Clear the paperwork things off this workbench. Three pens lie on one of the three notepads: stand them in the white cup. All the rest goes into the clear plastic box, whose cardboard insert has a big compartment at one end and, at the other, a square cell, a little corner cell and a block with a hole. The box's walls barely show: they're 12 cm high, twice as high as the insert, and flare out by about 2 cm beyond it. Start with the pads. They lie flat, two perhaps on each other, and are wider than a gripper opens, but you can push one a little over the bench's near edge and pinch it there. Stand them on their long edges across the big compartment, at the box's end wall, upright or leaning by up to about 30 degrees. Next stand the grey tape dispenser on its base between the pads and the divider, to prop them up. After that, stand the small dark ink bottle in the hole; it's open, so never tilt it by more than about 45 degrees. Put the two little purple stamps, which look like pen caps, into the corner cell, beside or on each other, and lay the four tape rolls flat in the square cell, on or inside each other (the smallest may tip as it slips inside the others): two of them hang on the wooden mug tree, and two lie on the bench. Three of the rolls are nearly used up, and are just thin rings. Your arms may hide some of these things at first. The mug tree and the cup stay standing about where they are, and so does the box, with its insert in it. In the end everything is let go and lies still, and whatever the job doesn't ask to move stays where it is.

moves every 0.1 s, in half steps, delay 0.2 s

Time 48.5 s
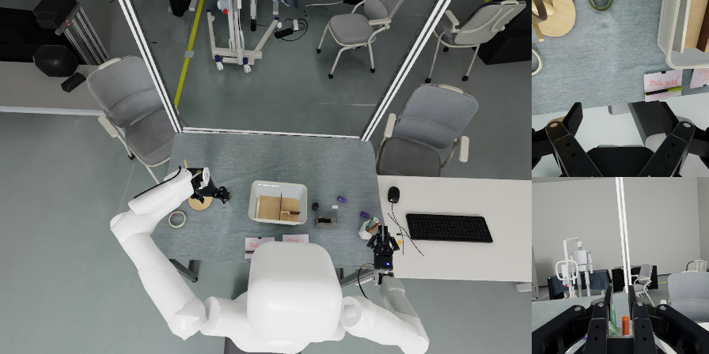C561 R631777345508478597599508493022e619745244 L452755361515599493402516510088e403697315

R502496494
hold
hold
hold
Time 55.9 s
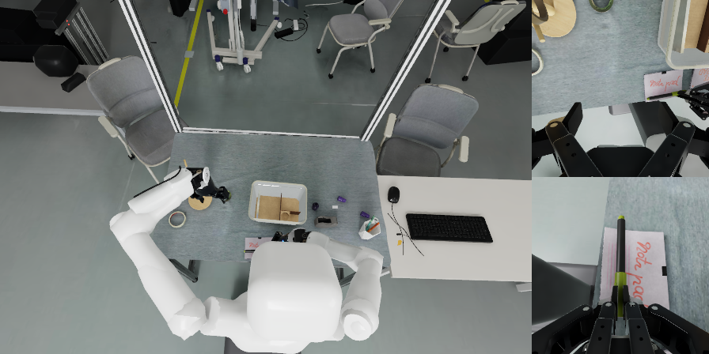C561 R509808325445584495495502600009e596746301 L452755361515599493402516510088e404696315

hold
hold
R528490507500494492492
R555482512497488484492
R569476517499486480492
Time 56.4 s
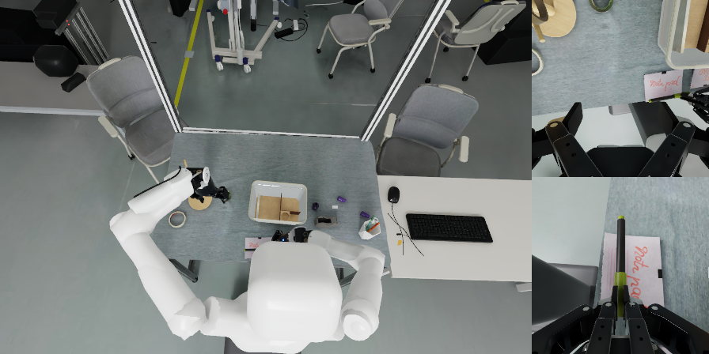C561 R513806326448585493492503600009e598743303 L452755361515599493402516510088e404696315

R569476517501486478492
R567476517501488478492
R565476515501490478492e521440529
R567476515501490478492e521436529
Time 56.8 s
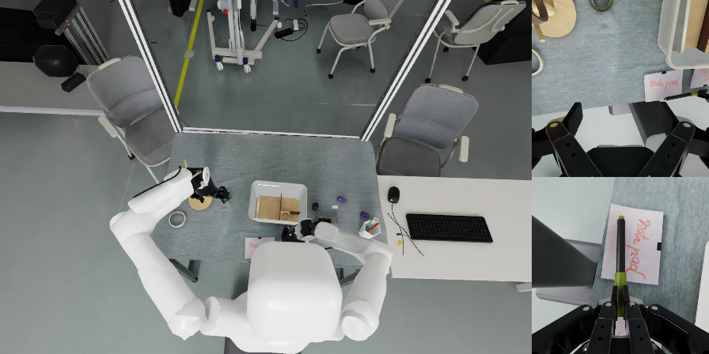C561 R525802328461591489484505599009e602735306 L452755361515599493402516510088e404696315

R569472519505490476492
R569472517505492476492
R567472513503492476492
R567472513505494476492e517444513
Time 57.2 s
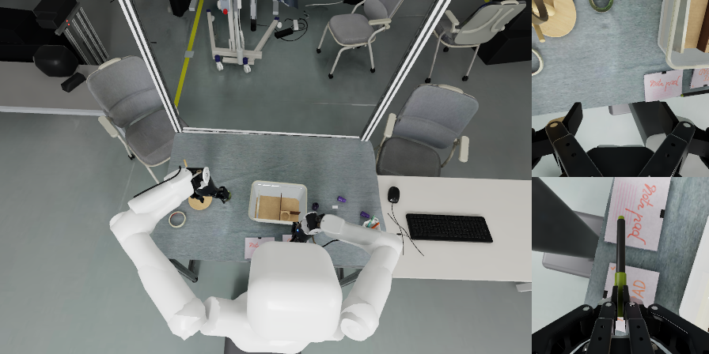C561 R541797331480597488478508597009e607723310 L452755361515599493402516510088e404696315

R565472513507494476492e517440513
R567468515507494476492
R565468513507496476492
R565470511507498478492
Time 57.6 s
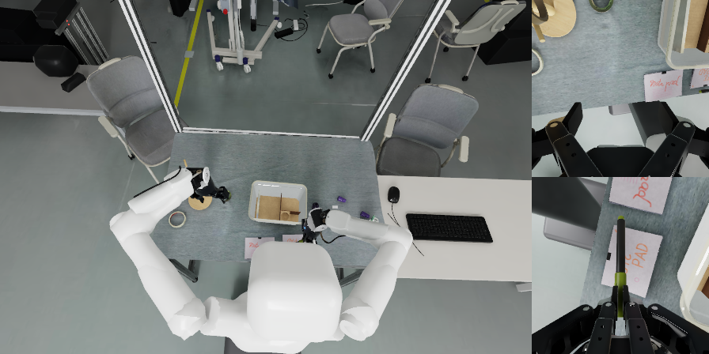C561 R553792333496599491476508597009e610715312 L452755361515599493402516510088e404696315

R564470509507498478492
R566470509509498478492e516450497
R564470509509498478492e514448499 Le500490498
R567466513509498478492 L514514495502496500460e504496502
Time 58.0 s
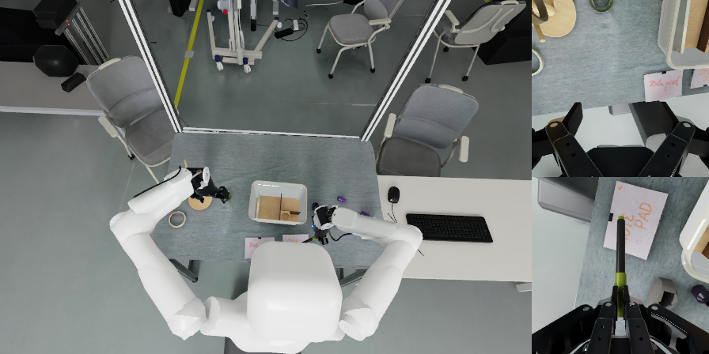C561 R566786335512599496476507597009e613708311 L452755361515599493402516510088e404696315

R565466511509500478492 L524526491502494502460
R564468509509502478492 L531536483498496502463
R564468507509502480492e512452491 L529538483498496500482
R564468507509502480492e510448492 L531538483498496500493
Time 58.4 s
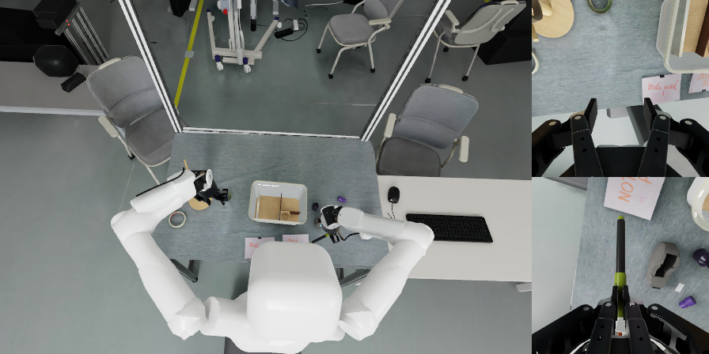C561 R579779337529596502476505597009e616700309 L456759360514599495401515507047e405697316

R565464513511500477492 L531538483498496500500
R565466511511502477492 L531538481496498500500
R564468507509502480492 L529538481
R564468505509502480492e507456488 L529540483496498500500
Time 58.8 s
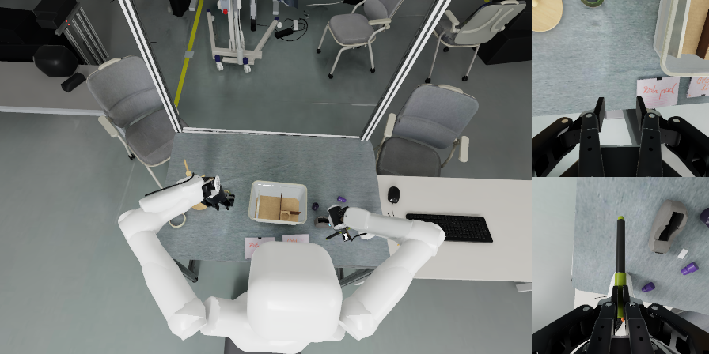C561 R594772339545589509478501598009e619691307 L462767357514599495401514503041e408702319

R564468505509502480492e504452490 L527540483
R565460511511502479492 L527540481
R564464509509504480492 L527540481496500500500
R564466505507504480492 L527540481e523512513
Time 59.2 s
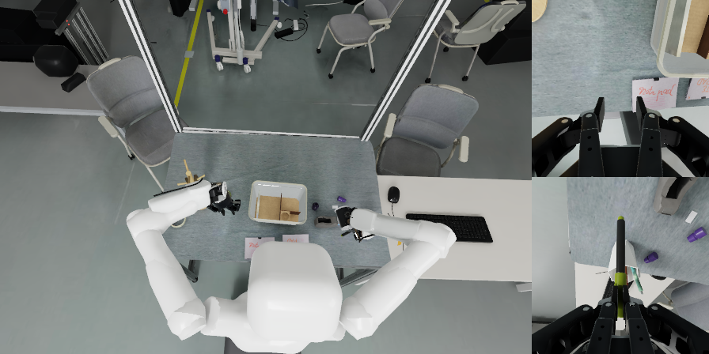C561 R607765341558581513480498598009e621685304 L468774354514599494401514502041e411706321

R564466507507504478492e500466490 L525540483496500500500e523508513
R564466505507504478492e494462496 L521538487496500502500
R562460509509504476492 L523540487
R562462507507504474492 L523544483
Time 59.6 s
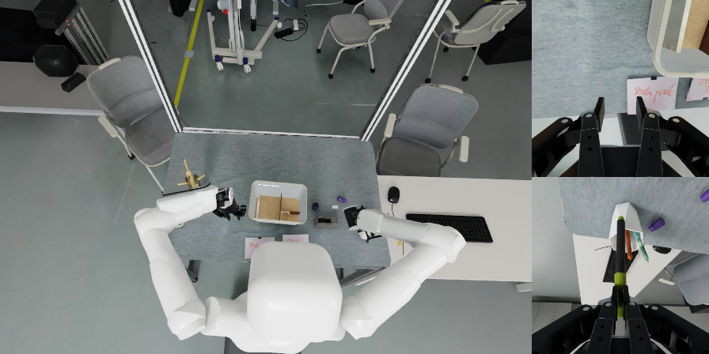C561 R618760341568572515482497598009e622682301 L472781352514599493401514502041e415709322

R564464505505504474492 L523544483494500500500
R546502504501504480492e483488519 L523542485
R528538503501502488492e470500537 L523542485498500502500e529514511
R510556506500498492492 L523544485e531510511
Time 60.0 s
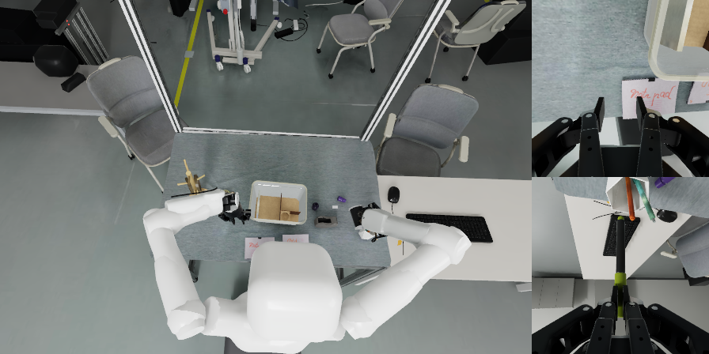C561 R630755342580559515485496599009e621680302 L477788350514599491401514501041e419714324

R502568500 L522540489500500504500
R498576498 L522540491500500506500
R498576500e470540539 L521544487498500506500
R498576500e468542537 L522544489500500506500
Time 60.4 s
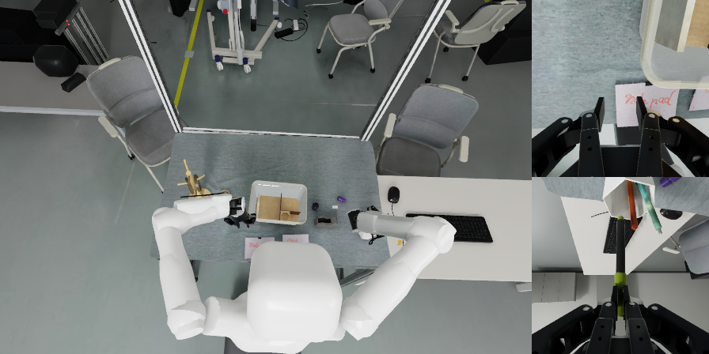C561 R632767343582556515484496599009e616684308 L482796348511599491401512501041e425718325

R498572500 L522544489504498508500
R498572496 L522546491506498510500e542516508
R498570498 L524544491504500510500e546512508
R496554498 L522540497509502512500
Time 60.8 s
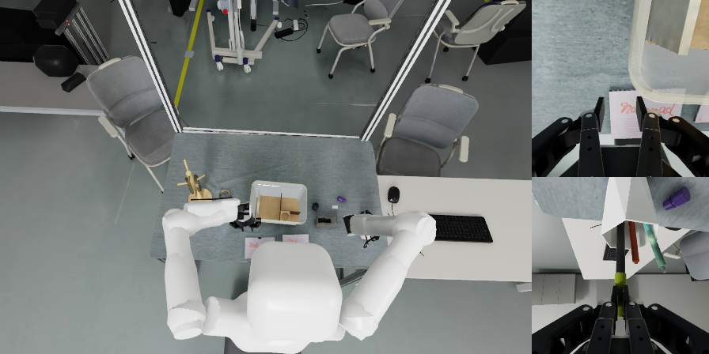C561 R631781344582556515484496599008e611693314 L486805347507600494400507500041e432723326

R496542496 L524540497511500512500
R498524498498500502519 L514530491504500506500
R498510498498500500519 L504512492e512498503
R498502500500500500515 L496504498e504490504
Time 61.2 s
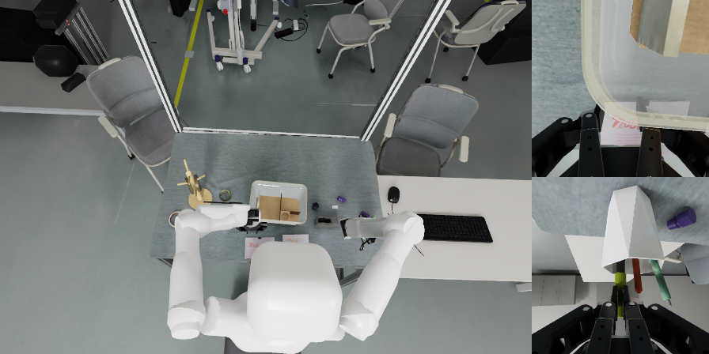C561 R631789344581556515484497599011e608700316 L491812347500600500400500501041e439726327

L496498504
hold
hold
hold
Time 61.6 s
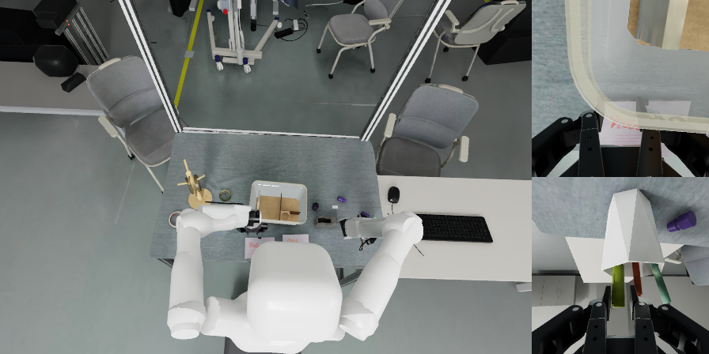C561 R631789344581556515484497599026e608700316 L491812347500600500400500501041e440726327

R492482498
R486464497
R486458501
R492474502 Le510482508
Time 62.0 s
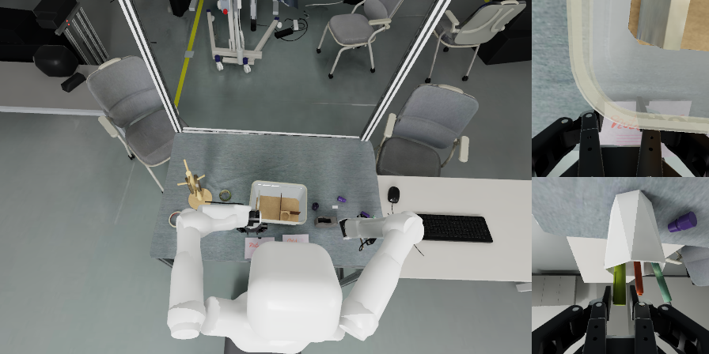C561 R629786343581556515484497599026e609699316 L490812347500600500400500500041e441725327

R492478502 Le514478509
R492478498 L500498504
R492478500e492476504
R494482500e490478506 L502502496
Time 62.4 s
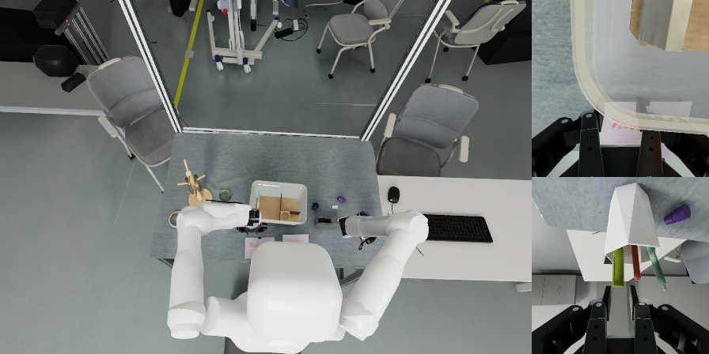C561 R627782343581556515484497599026e609694316 L490812347500600500400500501041e442723328

R494482502 Le516478507
R496482500 Le518472509
R496482500 L498496506
R498484500
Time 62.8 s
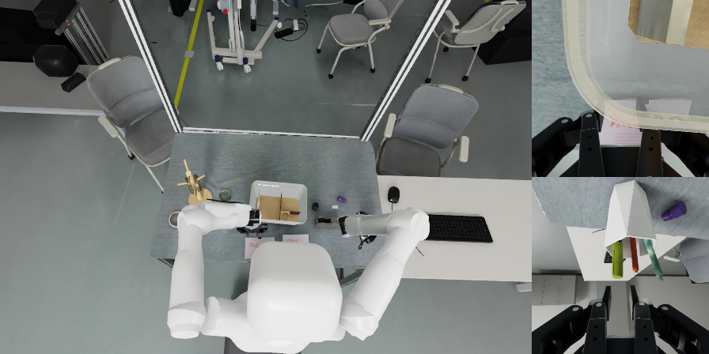C561 R626779343581557515484497599026e608691316 L491812346500600500400500501041e443722328

R500490500
R500496500 Le510486504
Le510488504
hold
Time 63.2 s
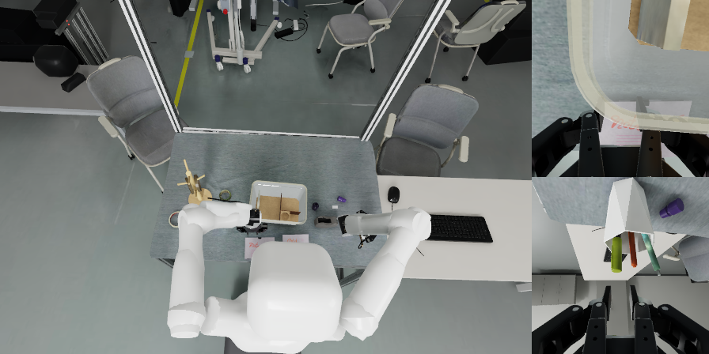C561 R626777343581556515484497599026e608690316 L490812346500600499400500500041e444720329

hold
hold
hold
hold
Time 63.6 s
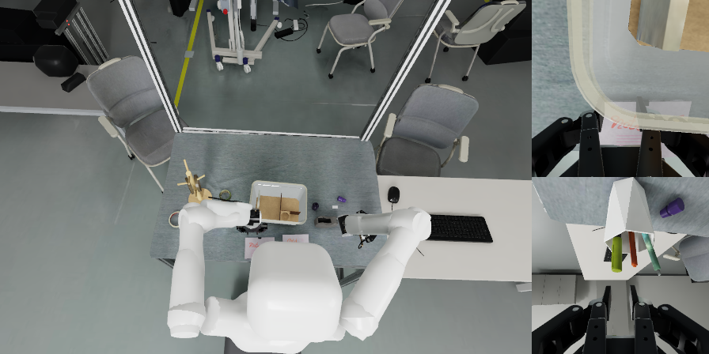C561 R626777343581556515484497599026e608690316 L490812347500600500400500500041e444719329

hold
hold
L516508501510500502530
L534516502520500501530
